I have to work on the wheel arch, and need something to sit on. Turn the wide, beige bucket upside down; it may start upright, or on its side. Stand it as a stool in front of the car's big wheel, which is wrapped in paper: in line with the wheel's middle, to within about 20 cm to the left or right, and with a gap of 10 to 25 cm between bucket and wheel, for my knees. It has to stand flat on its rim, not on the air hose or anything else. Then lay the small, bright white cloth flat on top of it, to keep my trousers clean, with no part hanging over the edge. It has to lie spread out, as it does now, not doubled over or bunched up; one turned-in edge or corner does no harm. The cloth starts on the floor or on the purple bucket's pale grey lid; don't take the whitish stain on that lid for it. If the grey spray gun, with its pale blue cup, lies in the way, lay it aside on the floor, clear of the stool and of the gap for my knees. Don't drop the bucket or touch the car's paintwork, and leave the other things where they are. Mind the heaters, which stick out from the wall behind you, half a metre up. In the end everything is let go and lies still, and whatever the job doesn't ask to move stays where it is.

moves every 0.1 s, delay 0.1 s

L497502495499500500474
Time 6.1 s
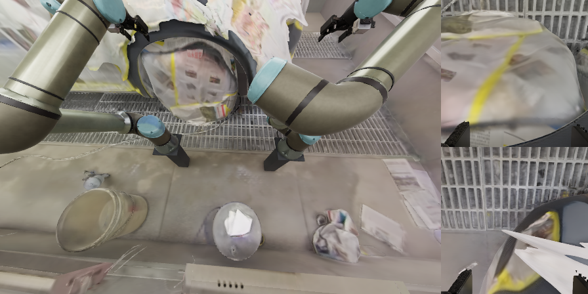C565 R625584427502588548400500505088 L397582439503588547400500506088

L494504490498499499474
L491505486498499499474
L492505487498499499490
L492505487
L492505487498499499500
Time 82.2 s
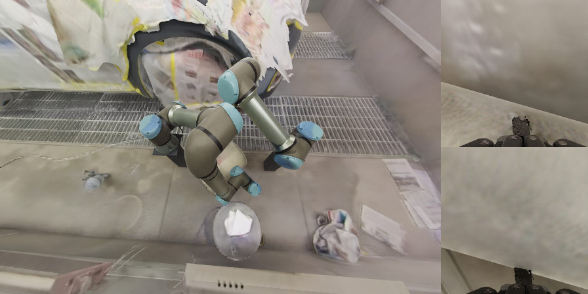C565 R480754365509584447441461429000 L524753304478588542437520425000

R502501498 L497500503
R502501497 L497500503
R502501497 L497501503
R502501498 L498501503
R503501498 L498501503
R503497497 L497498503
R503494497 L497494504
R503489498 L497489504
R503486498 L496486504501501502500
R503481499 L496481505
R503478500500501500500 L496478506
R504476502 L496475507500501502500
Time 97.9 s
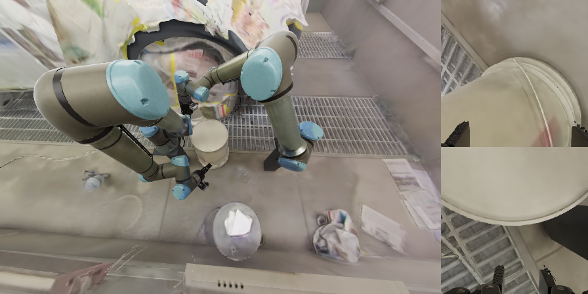C565 R435683390484598486449480416034 L469713308526580555431555453088

R507496494501502502500 L485498493501504499500
R506496494501502502500 L485497494501504500500
R506496493501502502500 L485497494501504500500
R506496494501502503500 L485497494501503499500
R506496493500502503500 L485498494501503499500
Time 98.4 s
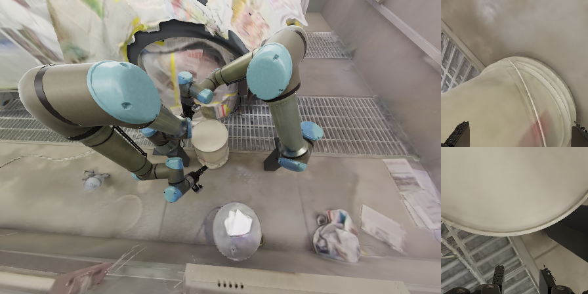C565 R438681387480597488448480417034 L463712305530579554429556458088

R506496494500502503500 L485497494501503499500
R508496493500502502500 L486498494501504500500
R510496492501503502500 L486497493501504500500
R511497490501503502500 L486497494502504500500
R511497490501503502500 L485497493502503499500
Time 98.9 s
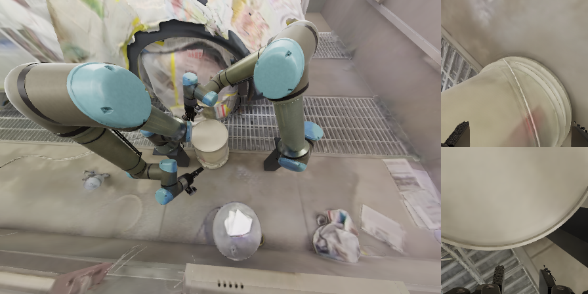C565 R442680383476597489445478419034 L456710302533577554427557463088

R511497490 L485497492501503499500
R512497490500502502500 L485498492501504500500
R511497490500503502500 L486497493501504500500
R510497491500503502500 L488498494501503500500
R509498492 L489498494500502500500
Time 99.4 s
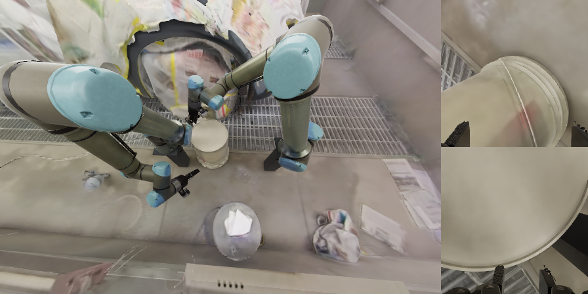C565 R447679378473596491443476421034 L450709300537576554425558469088

R510499491500502501500 L490498494500502500500
R511499490 L490498494501503500500
R511498489500503501500 L491498495501503500500
R511498489 L490498495501503501500
R511498489500503501500 L490498495
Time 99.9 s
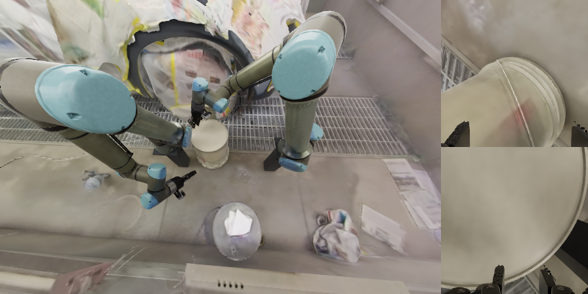C565 R452678373472596491441476423034 L445708297539576553424559472088

R512498490 L490498494501503500500
R511498490500503501500 L490498494
R511499490 L491498495501503500500
R511499490500502501500 L492498495
R511499489500502501500 L493499495500502501500
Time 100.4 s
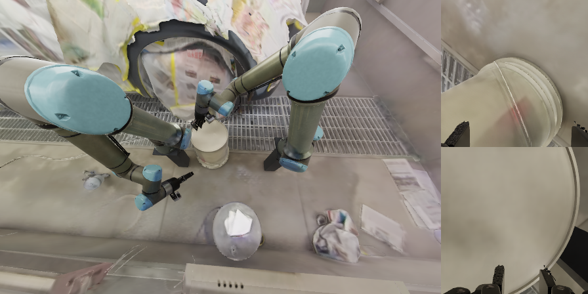C565 R457677368471595492438475426034 L441707295541575552423559476088

R511498489 L493499495500502501500
R511499489500502500500 L493499496
R511499490500502500500 L493498496501502500500
R511499489500503500500 L492498495501503500500
R511499489 L492498495
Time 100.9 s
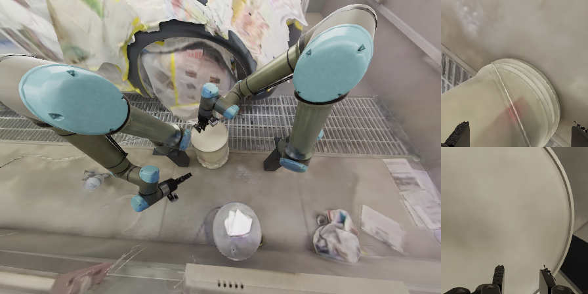C565 R463677363470595493436474428034 L438706294541575552421558479088

R511499489500502500500 L493499495500502501500
R511499490 L494499495
R511499489500502500500 L494499495500502501500
R511499489500502500500 L494498496
R510499489500503500500 L494498496501502501500
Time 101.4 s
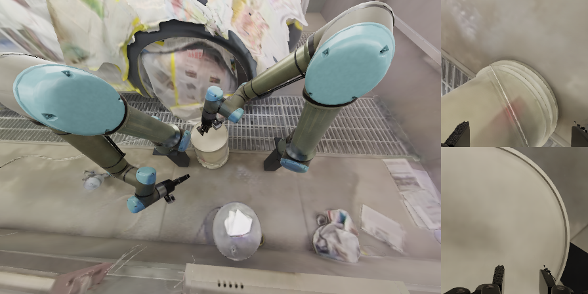C565 R468676357470595493434474430034 L436706292542575551420557481088

R510499489 L494498496
R511499489500502501500 L494499495501502501500
R511499489500502500500 L495499496
R510499489 L495499496500502501500
R510499489500502500500 L495499496
